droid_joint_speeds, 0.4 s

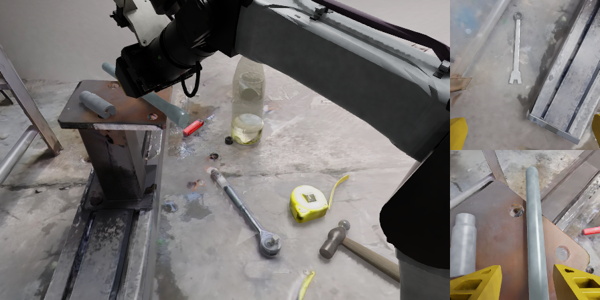R joints 14 110 119 -47 0 0, 516 -101 324, 77 20 -60, 24 -97 0, 39. L joints 12 77 98 -84 6 11, 273 271 312, 47 -1 -88, 0 -100 0, 94. Camera 65 29 559, 64 -41 -65, -54 -84 0

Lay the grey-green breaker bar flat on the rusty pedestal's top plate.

[0.00, 0.01, 0.07, -0.06, 0.00, -0.01, 0.57, 0.00, 0.00, 0.00, 0.00, 0.00, 0.00, 0.00]
